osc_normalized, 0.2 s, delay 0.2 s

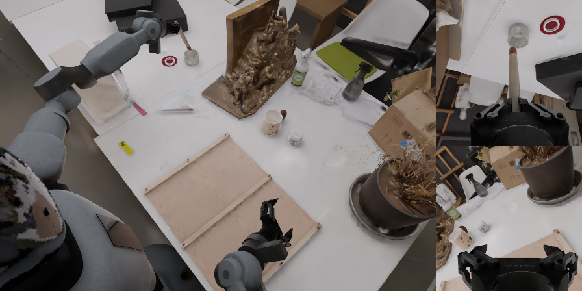R 488 -146 227, 83 15 -54, -14 -88 -46, 101. L 682 734 318, 70 48 -54, -58 81 -4, 12. Camera 165 -216 1054, 32 41 -85, 79 -62 0

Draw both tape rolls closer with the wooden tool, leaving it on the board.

[0.000, 0.000, 0.000, 0.000, 0.000, 0.000, -0.99, 0.001, 0.005, 0.000, 0.000, 0.000, 0.000, 1.00]
